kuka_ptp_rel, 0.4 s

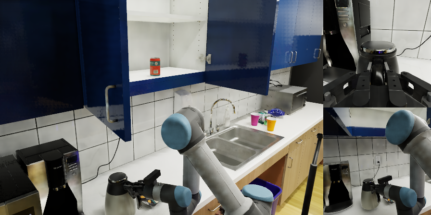R joints -160 -49 140 -260 -94 1, 465 287 195, 95 26 -18, 26 -97 0, 20. Camera -359 854 850, 70 -66 -27, -68 -73 0

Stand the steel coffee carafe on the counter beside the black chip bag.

PTP_REL {A1 0.08, A2 4.63, A3 -0.75, A4 -4.69, A5 -0.07, A6 0.03}
GRIP(0.0)
